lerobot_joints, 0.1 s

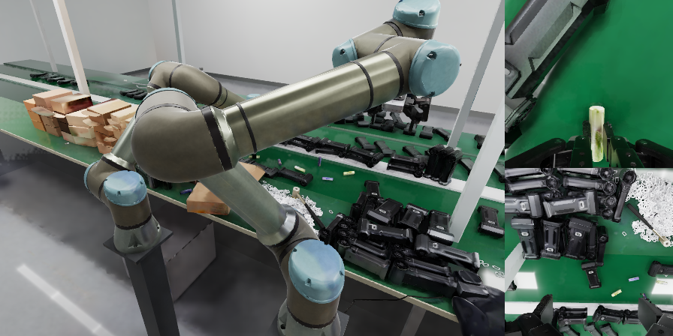R joints 46 -127 111 -95 -70 -41, 374 -353 426, 48 2 -88, -3 100 1, 88. L joints 79 -44 75 -121 -91 50, 753 291 0, 0 -1 -100, 87 49 0, 15. Camera -440 -410 710, 75 45 -49, 51 -86 0
{"right_j1.pos": 45.8, "right_j2.pos": -127.5, "right_j3.pos": 111.3, "right_j4.pos": -95.1, "right_j5.pos": -69.9, "right_j6.pos": -41.2, "right_grip.pos": 100, "left_j1.pos": 78.8, "left_j2.pos": -43.5, "left_j3.pos": 74.6, "left_j4.pos": -121.3, "left_j5.pos": -90.7, "left_j6.pos": 50.2, "left_grip.pos": 17}

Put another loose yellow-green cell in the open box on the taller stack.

{"right_j1.pos": 45.8, "right_j2.pos": -127.5, "right_j3.pos": 111.3, "right_j4.pos": -95.1, "right_j5.pos": -69.9, "right_j6.pos": -41.2, "right_grip.pos": 100, "left_j1.pos": 78.8, "left_j2.pos": -44.2, "left_j3.pos": 74.3, "left_j4.pos": -120.2, "left_j5.pos": -90.7, "left_j6.pos": 50.3, "left_grip.pos": 0}
